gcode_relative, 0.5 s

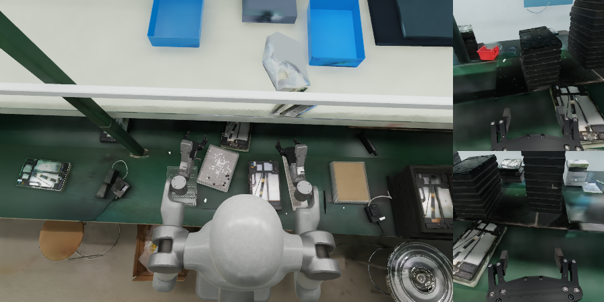R 459 -217 198, 95 15 -29, 16 -99 1, 71. L 467 207 222, 96 -16 -22, -16 -99 0, 71. Camera 61 46 1282, 30 2 -95, 4 -100 -1

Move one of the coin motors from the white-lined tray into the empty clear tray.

T2 G91 G1 X-27.6 Y-3.0 Z-15.3 A7.1 B10.3 C-8.5 S15.6
